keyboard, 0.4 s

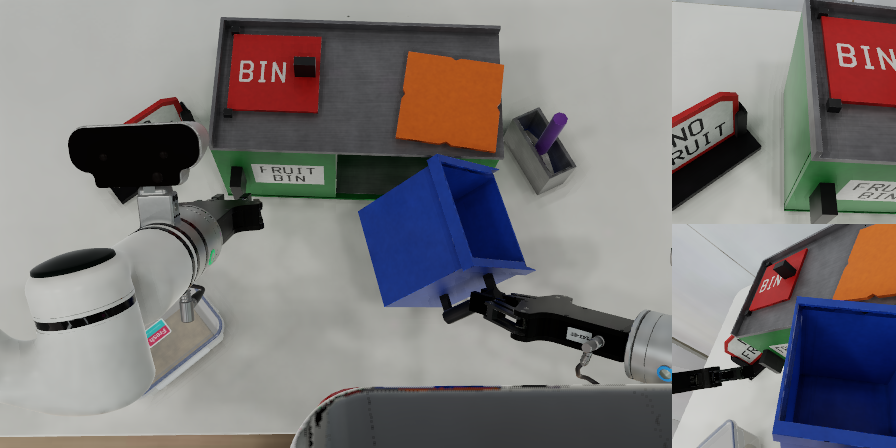R 140 638 140, -74 56 37, 67 67 31, 14. L -107 673 249, 11 84 53, 99 -12 -2, 24. Camera 791, 0 95 32, 100 0 0

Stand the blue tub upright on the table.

R> d25 f33 s6 i11 q10 l22 x14 L> a5 f7 w7 i2 j5 x1
